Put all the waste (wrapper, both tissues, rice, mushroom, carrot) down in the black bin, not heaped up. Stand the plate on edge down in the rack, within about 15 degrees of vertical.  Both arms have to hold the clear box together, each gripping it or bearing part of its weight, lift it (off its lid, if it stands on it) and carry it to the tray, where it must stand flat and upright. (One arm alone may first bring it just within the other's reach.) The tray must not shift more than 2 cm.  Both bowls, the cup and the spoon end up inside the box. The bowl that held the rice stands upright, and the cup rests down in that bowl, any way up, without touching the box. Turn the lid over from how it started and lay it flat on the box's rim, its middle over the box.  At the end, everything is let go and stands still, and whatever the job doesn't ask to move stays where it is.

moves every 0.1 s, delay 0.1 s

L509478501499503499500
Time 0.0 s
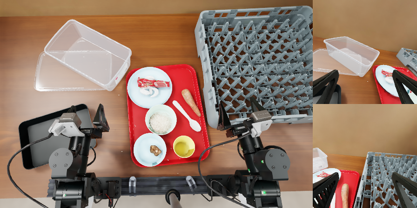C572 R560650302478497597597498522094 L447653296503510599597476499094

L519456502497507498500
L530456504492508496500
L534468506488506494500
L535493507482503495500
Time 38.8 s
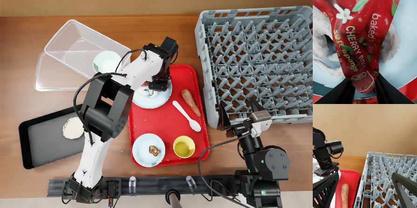C572 R560650302478497597597498522094 L507697330511599502518496598032

L499500501501501501507
L500496503502500500500
L500496503
L500496502
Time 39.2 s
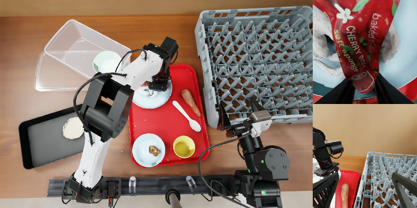C572 R560650302478497597597498522094 L507697330511599502518496598032

L500496502
L500496502
L500496502
L500496502
L500496502
L500496502
L503472506505501498500
L505447511509502496500
L501423510510508496500
L503425513511508495500
L501412516513512494500
L481420504509515497500
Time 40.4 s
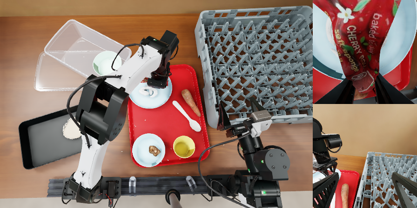C572 R560650302478497597597498522094 L507683330511599502523495597032

L462425493506518499500
L457435492507518498500
L460446491508518497500
L464459486506517498500
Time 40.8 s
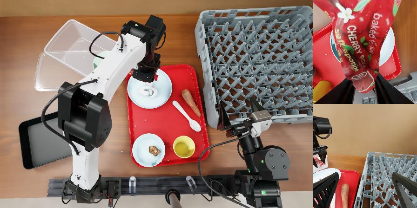C572 R560650302478497597597498522094 L493668328511599503535494593032

L474469486504515498500
L473472486504514498500
L470472484505515498500
L464471481505515498500
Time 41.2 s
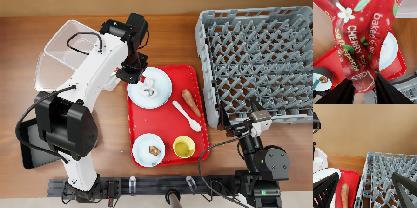C572 R560650302478497597597498522094 L482665323509600500546496589032

L473471485506513497500
L473474484505514497500
L471477481505515498500
L466479479504516499500
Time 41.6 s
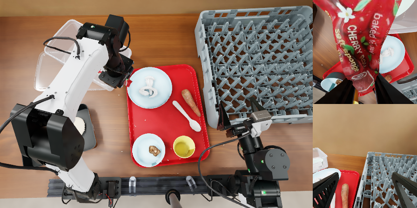C572 R560650302478497597597498522094 L470662318509600499554495584032

L476478484505513498500
L476480484505514498500
L473483480505515498500
L466484477505516499500
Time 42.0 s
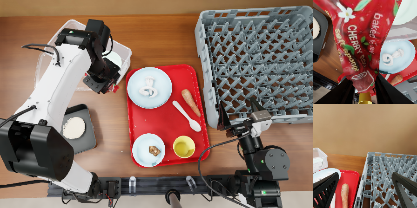C572 R560650302478497597597498522094 L459661312509600498562496578032

L476482483505514499500
L477484483505514499500
L474488480505515499500
L468489475505516500500
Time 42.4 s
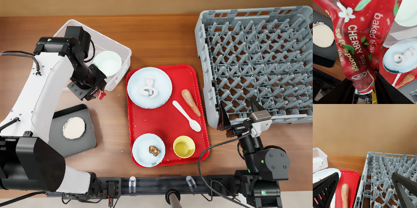C572 R560650302478497597597498522094 L449661306509600496569496572032

L477487482506514500500
L478488483506515500500
L474491480505515500500
L467494476504516501500
